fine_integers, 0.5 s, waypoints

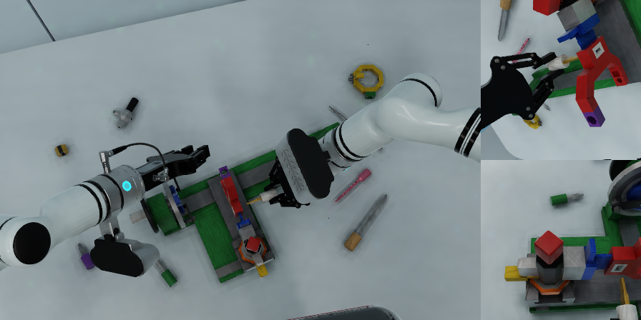R 307 -63 91, -4 50 -87, 99 11 2, 16. L 386 49 167, 35 -68 -64, 37 73 -57, 25. Camera 112 49 1063, 26 -7 -96, -26 -97 0
30719,-6284,9120,-18103,-20277,-5048,1550,38614,4851,16684,3092,24622,-9552,2475

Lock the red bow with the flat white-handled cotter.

30650,-5652,9082,-18055,-20252,-4972,0,38636,4865,16688,3092,24622,-9549,2534
